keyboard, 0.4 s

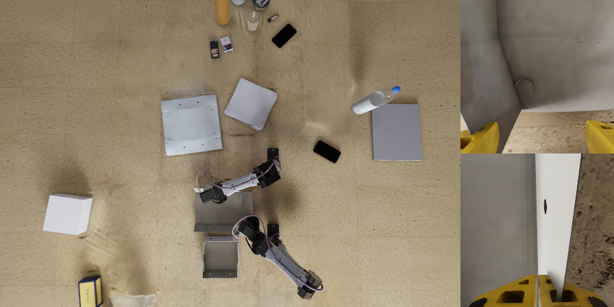R -51 1172 -130, 1 99 -14, 0 14 99, 1. L 114 1157 -307, -11 98 15, -7 -15 99, 59. Camera 1237, 0 100 8, 100 0 0

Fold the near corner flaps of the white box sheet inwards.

R> r1 s1 x1 L> a33 f2 w28 k2 q9 j9 x11
